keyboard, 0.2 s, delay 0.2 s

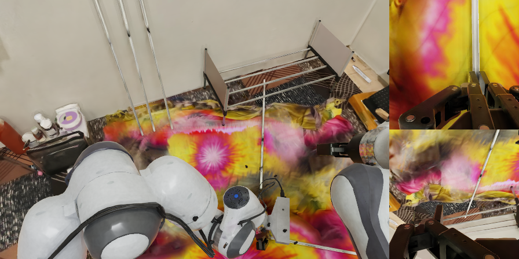R 367 631 346, 2 88 48, -100 0 3, 88. L 241 995 209, 42 91 -8, -19 -1 -98, 7. Camera 1009, -1 84 55, 100 1 0

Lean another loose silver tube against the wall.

L> a29 r32 w18 e2 j2 x7
